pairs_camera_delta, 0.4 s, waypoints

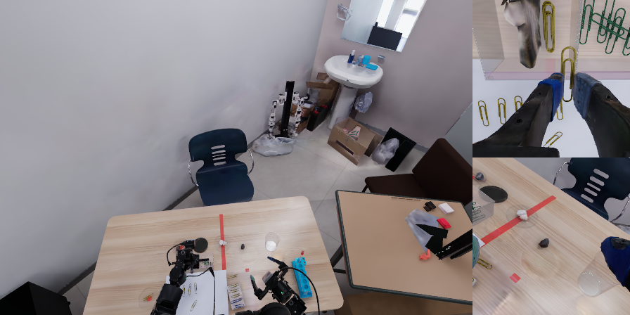R 100 458 1003, -58 -41 71, 71 -68 19, 94. L -203 519 1159, 4 55 83, 99 -10 2, 8. Camera 1281, -3 -67 -74

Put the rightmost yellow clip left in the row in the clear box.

L: position x=-14 y=-14 z=+23 rotation rx=+0.7 ry=-1.2 rz=+0.4 grip=-5
